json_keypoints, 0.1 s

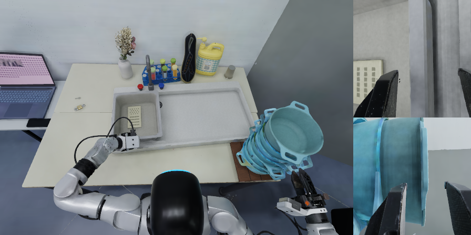R 86 -378 345, 100 3 1, -1 -2 100, 26. L 314 167 100, 44 -50 -75, -88 -7 -47, 44. Camera -21 27 868, 51 -7 -86, -4 -100 5
{"right": {"points": [-33.5, -381.5, 344.0, 86.6, -377.2, 321.9, 86.3, -378.3, 367.7]}, "left": {"points": [261.6, 226.9, 189.7, 285.9, 164.7, 85.0, 342.4, 169.4, 114.9]}}

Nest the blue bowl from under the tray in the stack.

{"right": {"points": [-37.4, -378.9, 344.9, 82.9, -377.2, 323.5, 82.2, -377.9, 369.7]}, "left": {"points": [254.7, 233.3, 202.7, 279.8, 170.7, 98.3, 336.5, 175.4, 129.2]}}
